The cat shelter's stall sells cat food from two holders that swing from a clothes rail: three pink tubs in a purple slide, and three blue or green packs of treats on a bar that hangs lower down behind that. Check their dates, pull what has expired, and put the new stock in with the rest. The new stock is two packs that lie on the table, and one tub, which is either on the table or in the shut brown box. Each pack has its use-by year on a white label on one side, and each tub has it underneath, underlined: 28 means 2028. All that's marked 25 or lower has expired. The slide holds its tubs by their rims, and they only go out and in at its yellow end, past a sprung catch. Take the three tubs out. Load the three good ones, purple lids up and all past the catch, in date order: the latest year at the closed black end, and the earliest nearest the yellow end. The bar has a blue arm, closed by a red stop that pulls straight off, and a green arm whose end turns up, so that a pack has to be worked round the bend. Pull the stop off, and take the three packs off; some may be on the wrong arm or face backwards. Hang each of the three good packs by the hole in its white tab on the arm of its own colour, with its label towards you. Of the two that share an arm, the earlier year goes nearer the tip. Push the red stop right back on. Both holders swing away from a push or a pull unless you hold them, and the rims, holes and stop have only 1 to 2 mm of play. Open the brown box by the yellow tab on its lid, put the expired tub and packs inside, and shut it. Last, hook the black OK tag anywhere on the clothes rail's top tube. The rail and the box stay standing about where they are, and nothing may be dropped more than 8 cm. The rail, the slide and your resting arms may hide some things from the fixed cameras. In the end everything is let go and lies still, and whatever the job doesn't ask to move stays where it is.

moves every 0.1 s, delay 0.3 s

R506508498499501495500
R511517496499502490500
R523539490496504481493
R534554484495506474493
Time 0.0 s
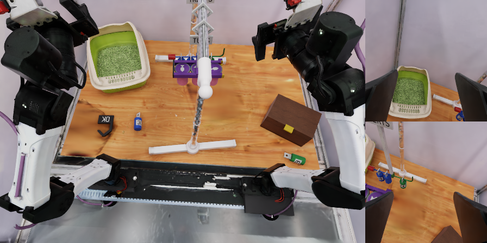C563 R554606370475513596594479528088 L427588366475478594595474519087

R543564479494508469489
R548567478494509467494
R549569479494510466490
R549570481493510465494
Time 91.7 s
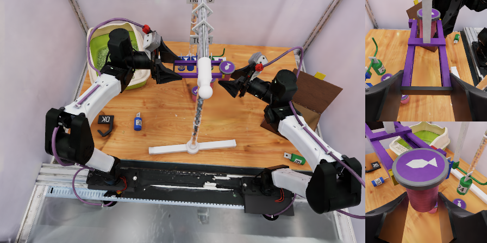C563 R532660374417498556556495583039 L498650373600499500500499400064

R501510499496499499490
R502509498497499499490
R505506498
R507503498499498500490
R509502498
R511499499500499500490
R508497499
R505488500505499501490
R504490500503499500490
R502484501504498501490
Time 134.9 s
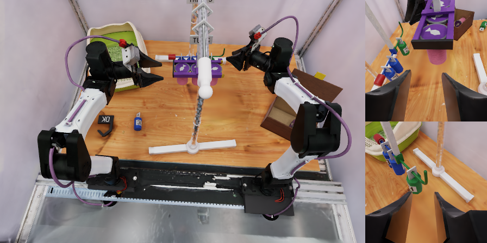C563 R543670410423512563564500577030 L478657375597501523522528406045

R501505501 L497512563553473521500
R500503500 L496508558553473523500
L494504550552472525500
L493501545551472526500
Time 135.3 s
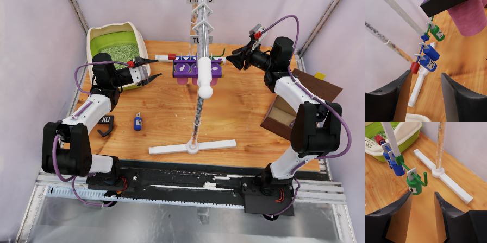C563 R543669410423512563563499578030 L478668392591502542530567432044

L494503535547474527500
L494505528544475527500
L497507518533481522500
L500507511523487516500
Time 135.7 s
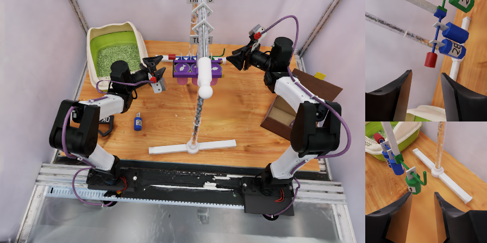C563 R543670410423512563563498578030 L480677405580502560521593469044

L498497506516491509500
L495488504513494505500
L494484503511496502500
L495485502509497501500
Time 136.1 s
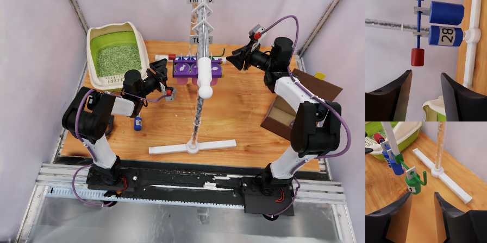C563 R543670410423512563563498578030 L481685409572505569504599489044

L496487501507498500500
L496489501506498500500
L497491501505498500500
L497494501504499500500
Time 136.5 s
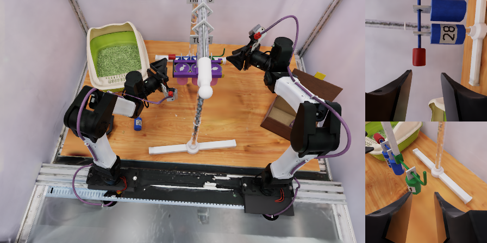C563 R543670410423512563563498578030 L481684410571502571503600494044

L498496500
hold
hold
L500502500
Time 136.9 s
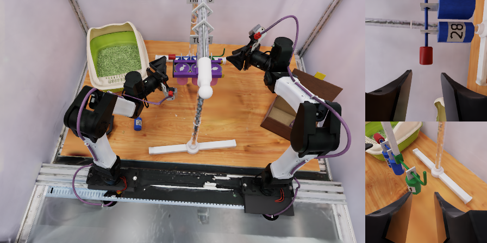C563 R543670410423512563563498578030 L480681410570499571503600498044

L500502500
L500502500
L501502500
L501502500
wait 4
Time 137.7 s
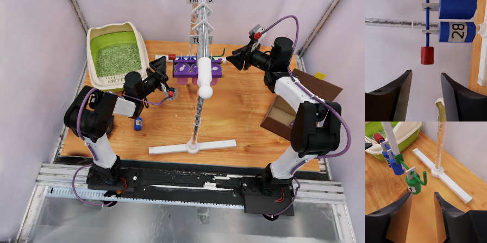C563 R543670410423512563563498578030 L480681410570499571503600499044

R498501503500501500500
R497501506500502500500
R491502513
R487503519500503501500
R481503522
R479503521
R484498517
R488494515503501501500
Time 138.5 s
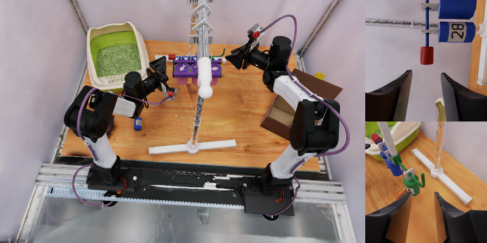C563 R541672413423513563563500578030 L480681410570499571503600499044

R493492511503501501500
R495493509503501501500
R496495507503501501500
R496496507
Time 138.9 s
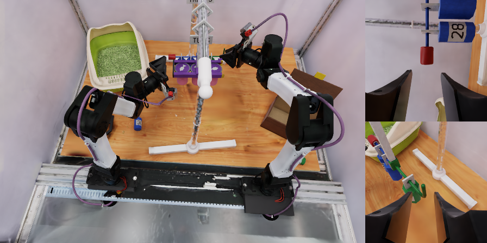C563 R537672416423513562563500578030 L480681410570499571503600499044

R496496507
R496496506
R496496506
R498496504
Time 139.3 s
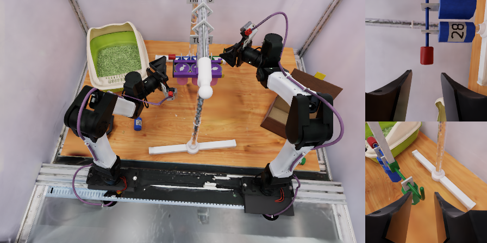C563 R537672416423513563563500578030 L480681410570499571503600499044

R499496503
R500497501
hold
hold
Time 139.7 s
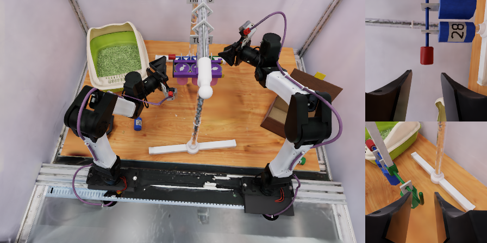C563 R536671417423511563564499577030 L480681410570499571503600499044

hold
R500501499499500500470
R500501499499500500470
R500501499499500500482
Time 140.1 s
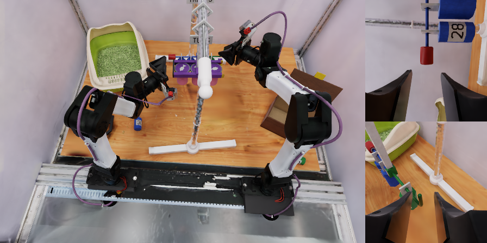C563 R536671418424511564564498577030 L480681410570499571503600499044

hold
hold
R502501500
R502501500
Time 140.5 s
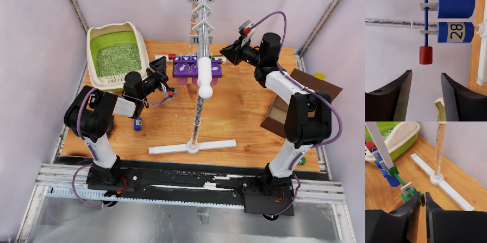C563 R535671417423511563564498577005 L480681410570499571503600499044

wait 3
L503500504499499500500
L506500509499498499500
L513499515499498499500
L519496521
L519493518
L515493514
L508494508
L504495505
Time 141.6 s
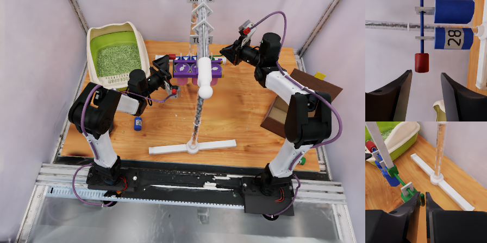C563 R535671417423511563564498577005 L485682414570500572503600498044

L502496503
L502495502
L502495502
L502495502
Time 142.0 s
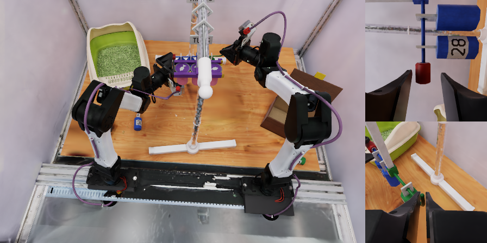C563 R535671417423511563563499577005 L486682416569500572502600497044

L502495502
L502496501
L501498501
hold
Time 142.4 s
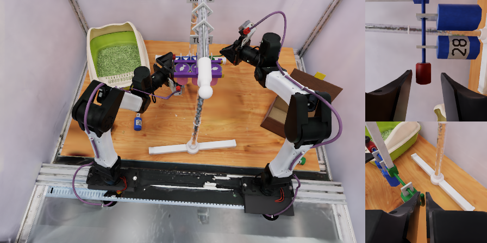C563 R535671417423511563563499577005 L486681416569500573503600498044

hold
hold
L500500500500501499464
L500500500500501499464
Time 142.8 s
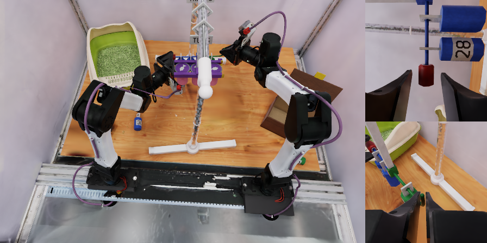C563 R535671417423511563563499577005 L487681416569499573503600498044

L500500500500501500474
L499501500500500500487
L499501500500500500487
L499500500500500500487
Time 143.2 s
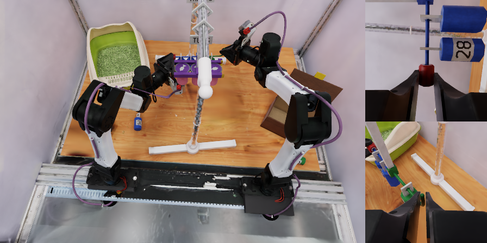C563 R535671417423511563563499577005 L487681416569499573504600498022

L498500499
L497500499501501500490
L493500498
L489500497501502500490
L481501496
L473501496
L467503497
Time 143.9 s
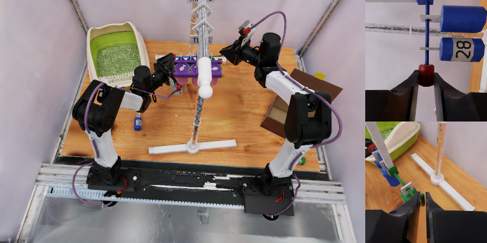C563 R535671417423511563563499577005 L487681416570499572504600498022

L464504499499496500490
L477501497
L492495493
L500492492
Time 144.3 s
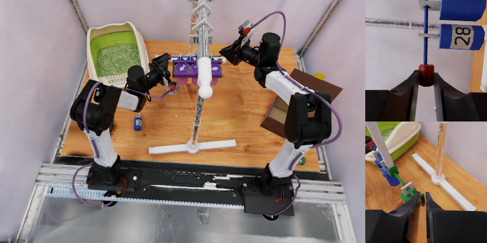C563 R535671417423511563563499577005 L478683418569499573504600497022

L500493491
L501492491502502500490
L501492491
L501492493502502500490
L501494496
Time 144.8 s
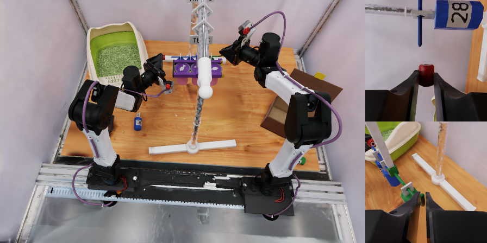C563 R535671417423511563563499577005 L476684418568500574504600496022

hold
L500502500
L499502500
hold
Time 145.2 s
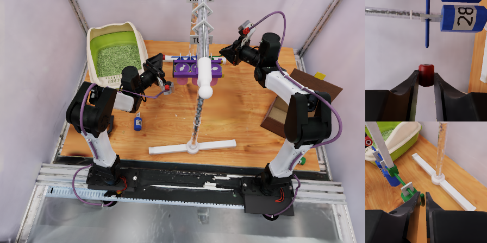C563 R535671417423511563563499577005 L476681416569498572504600498022

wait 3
L499512501491499497490
L498524502482497493490
L499541499467495487490
L499553496456493482490
L500557490449490480490
L501557484447487479490
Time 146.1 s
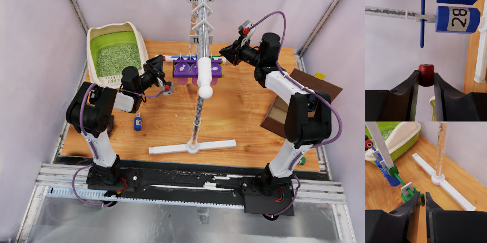C563 R535671417423511563563499577005 L476686416569504572508599487022

L503554478447485479490
L502549475448482480490
L500545471450480481490
L498541467451478483490
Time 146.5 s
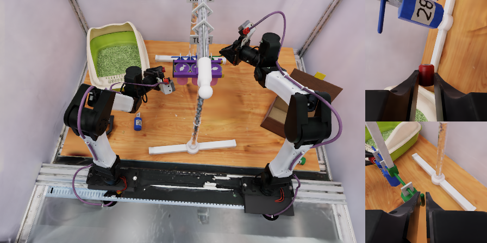C563 R535671417423511563563499577005 L475702411565527571527580446022

L497537462452476485490
L497533458453474486490
L498526458456473488490
L498521458459473489490
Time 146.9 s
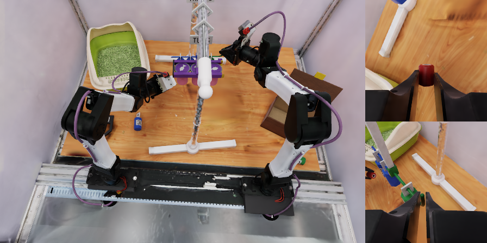C563 R535671417423511563563499577005 L475715401559549565549543424022

L499518469470478492490
L501517480479483494490
L502519491489490497490
L502522497495495499490
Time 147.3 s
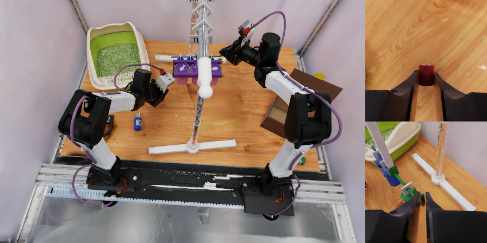C563 R535671417423511563563499577005 L474723389551566555568507427022

L501525496496498501490
L500525494495499502490
L500516497497499502490
L502509500
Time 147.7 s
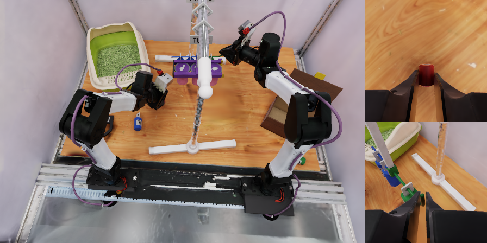C563 R535671417423511563563499577005 L474727386549569553574499432022

L502507500
L502507500
L501508499
L501508499
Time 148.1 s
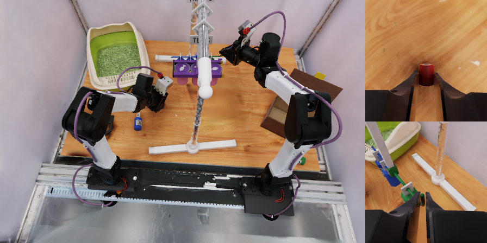C563 R535671417423511563563499577005 L474729386549570552574499432022

L501507499
L500504499
hold
hold
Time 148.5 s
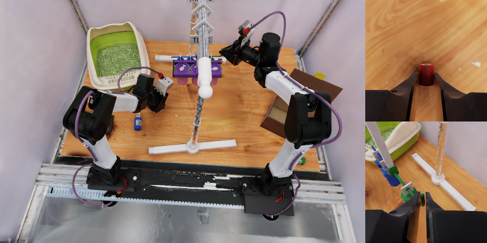C563 R535671417423511563563499577005 L474731385548571551574499433022

hold
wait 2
L500500500500500500523
L500500500500500500523
L500500500500500500520
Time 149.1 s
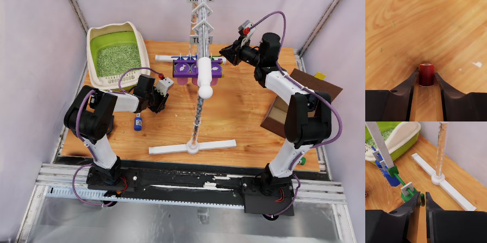C563 R535671417423511563563499577005 L474731386547572551574499433022

hold
hold
hold
hold
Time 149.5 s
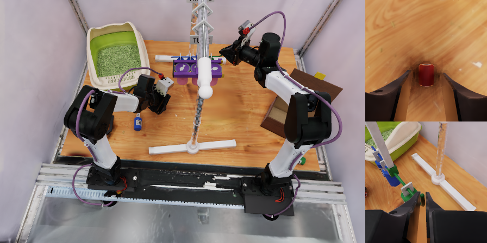C563 R535671417423511563563499577005 L474731386547571551574499433043

L497497493498500500500
L494494487496501501500
L492475485498501498500
L491455486502501496500
L502435504514502487500
L510428520523502480500
L520435532528503473505
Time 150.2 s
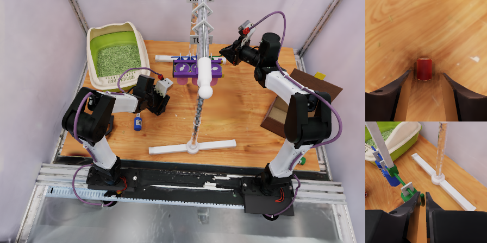C563 R535671417423511563563499577005 L473727383548572551574499433043

L527439540532503469505
L530439542535504467506
L530437543537504467500
L528442540535504468500
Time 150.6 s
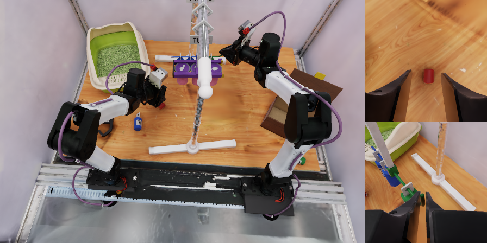C563 R535671417423511563563499577005 L477709390559547565574499433048

L525444538534503469500
L520461531525503477500
L517475525518502484500
L512473518514502489500
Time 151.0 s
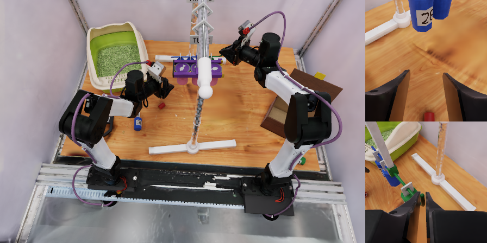C563 R535671417423511563563499577005 L486701402568512572573496432050

L508472512512502493500
L505476506509502495500
L504480504507502497500
L504484504505502498500
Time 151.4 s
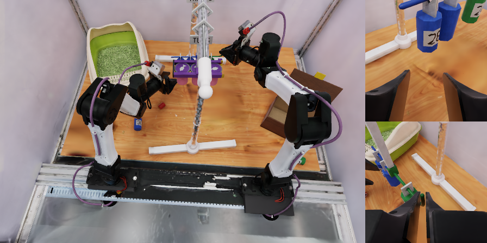C563 R535671417423511563563499577005 L488699408569497573572494431050

L504487504504501499500
L503489503504501499500
L502493502
L502497500
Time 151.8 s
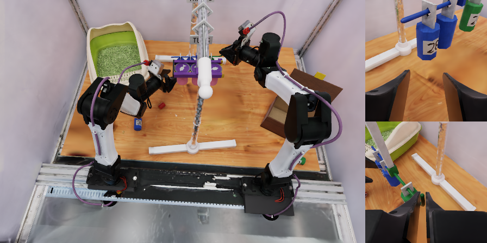C563 R535671417423511563563499577005 L489696408569493572572495431050

hold
hold
hold
hold
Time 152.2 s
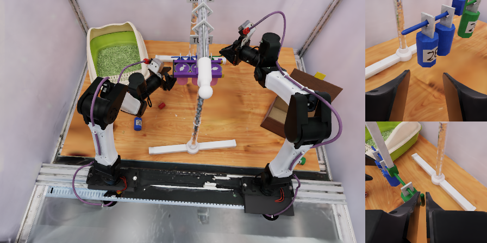C563 R535671417423511563563499577005 L489694409569490571571496430050

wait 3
L502503503498500500500
L504504506497500500500
L510504512496500500500
L514505516495500501500
L515506517495500501500
L514506517495500501500
L509507513496499501500
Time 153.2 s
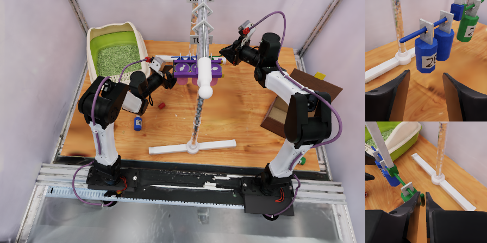C563 R535671417423511563563499577005 L492692411570489570570497429050

L506507510496498500500
L502508506497498500500
L499507504497498500500
L497507504497497500500
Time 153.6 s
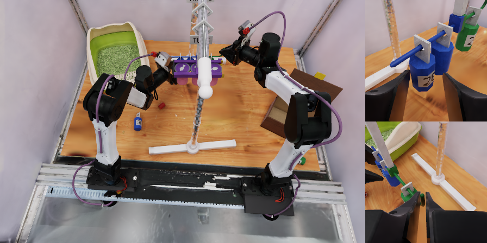C563 R535671417423511563563499577005 L497691415572489568568497427050

L496504503497497500500
L496504503497497500500
L497504503497498500500
L497503503498498500500
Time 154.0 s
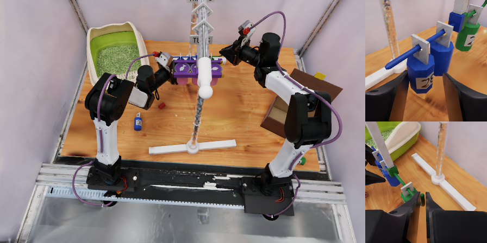C563 R535671417423511563563499577005 L498692416572490568568496427050

L498502502
L498501502
hold
hold
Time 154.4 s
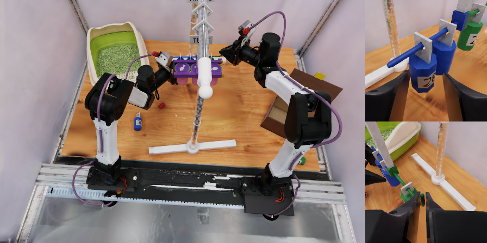C563 R535671417423511563563499577005 L498693416571491570569495428050

hold
L499500500500500500466
L500500500500500500466
L500500500500500500475
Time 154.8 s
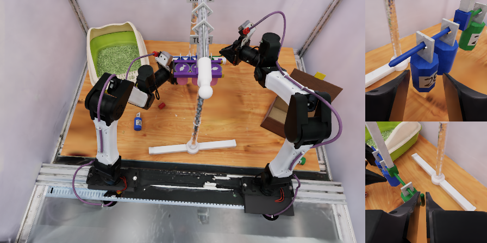C563 R535671417423511563563499577005 L498693416571491570570495429050

L500500500500500500485
L500500500500500500485
L500500499500500500485
L498500499
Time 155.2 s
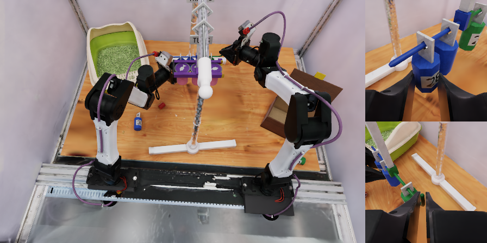C563 R535671417423511563563499577005 L498693416571491570570495429031

L495499498500501500490
L487499498
L481499497
L469500498501500501490
L462501497501498501490
L461514501499493503490
L465526505498488506490
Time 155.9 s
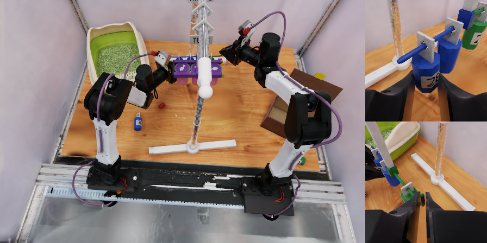C563 R535671418424511563564498577005 L494694417571491570570495428031

R499500498 L481550510494483510490
L494570514492480513490
L504577512492484513490
L513568509495489511490
